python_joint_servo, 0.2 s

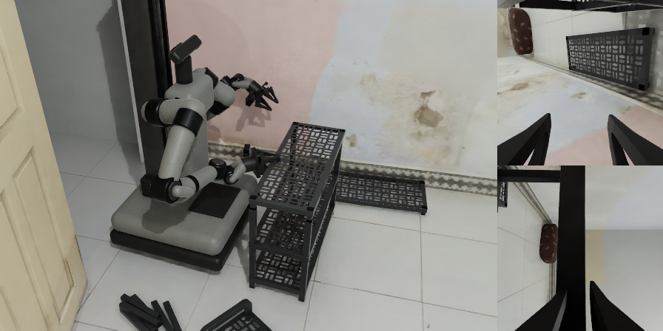R joints -14 54 -82 -135 -75 40 14, 322 43 421, 79 61 3, -3 -1 100, 17. L joints 48 9 92 -133 8 -56 -83, 190 428 433, 82 -5 -57, -57 4 -82, 49. Camera 732 -1462 1451, -27 78 -56, 94 33 0
right.servo_j([-0.251, 0.935, -1.429, -2.349, -1.315, 0.698, 0.253])
right.gripper.move(0.017)
left.servo_j([0.831, 0.150, 1.607, -2.313, 0.135, -0.977, -1.450])
left.gripper.move(0.049)

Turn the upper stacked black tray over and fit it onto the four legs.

right.servo_j([-0.234, 0.940, -1.422, -2.340, -1.319, 0.689, 0.247])
right.gripper.move(0.000)
